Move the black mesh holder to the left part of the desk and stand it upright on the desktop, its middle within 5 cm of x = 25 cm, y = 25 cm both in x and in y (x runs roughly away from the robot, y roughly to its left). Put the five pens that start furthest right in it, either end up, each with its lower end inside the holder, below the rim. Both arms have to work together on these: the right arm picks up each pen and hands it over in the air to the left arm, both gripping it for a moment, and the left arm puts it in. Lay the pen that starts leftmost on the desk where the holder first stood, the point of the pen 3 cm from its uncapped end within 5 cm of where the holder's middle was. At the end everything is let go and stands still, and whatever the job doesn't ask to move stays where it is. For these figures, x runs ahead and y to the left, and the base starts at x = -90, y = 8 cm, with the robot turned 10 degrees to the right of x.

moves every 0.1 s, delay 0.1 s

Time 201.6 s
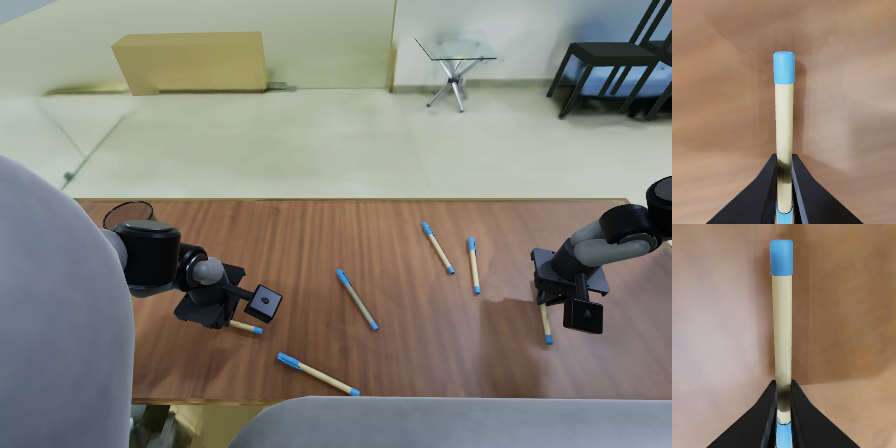C545 R590625335493600497406494533008e619535267 L451626327500600498473498404009e414522270

R476446508497520511493 L497467549
R464453508496522512493 L493482560
R449465508496522514493 L493496563
R444473508496522514493 L500500559
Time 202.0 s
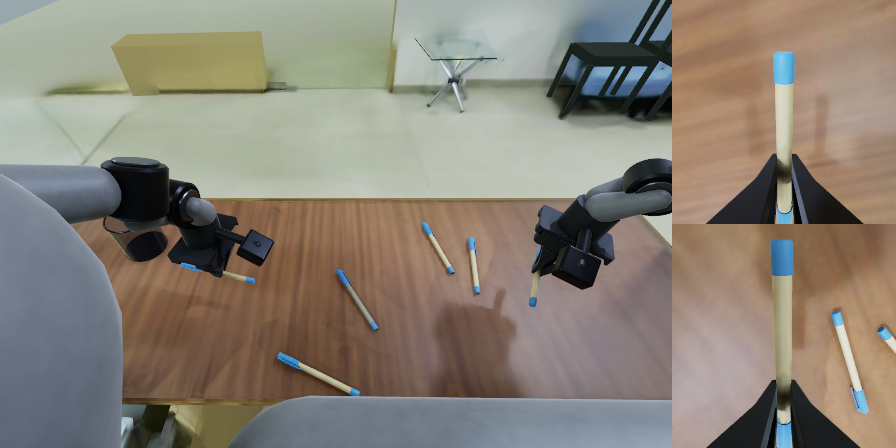C545 R574608339474597498424481562008e619528266 L446619351499600500474500403009e417524278

R442480508495522515493 L499501561
R440483508495522515493 L498500561
R437483510495522515493 L499511555
R435483509496521516493 L502523548
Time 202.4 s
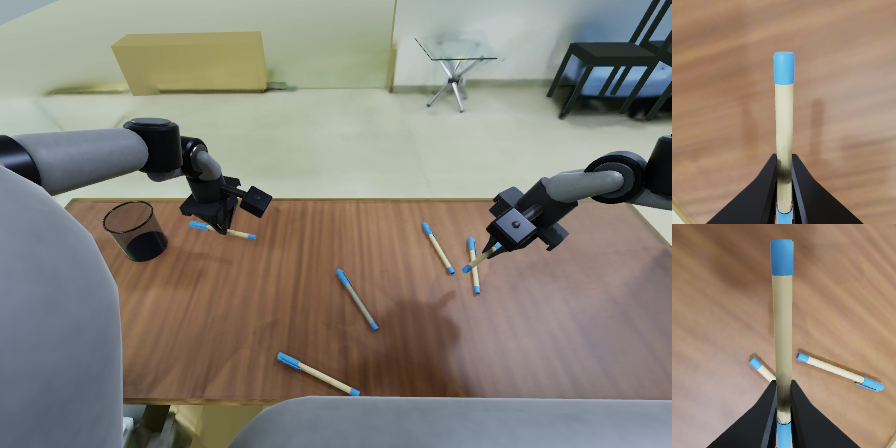C545 R554603342458591501449475582008e618529268 L442620373500600501474501403009e423533290

R435483510496521516493 L506530526
R435483509496522516493 L509529509
R437483509496521515493 L508518503
R440483507496519515493 L503510504
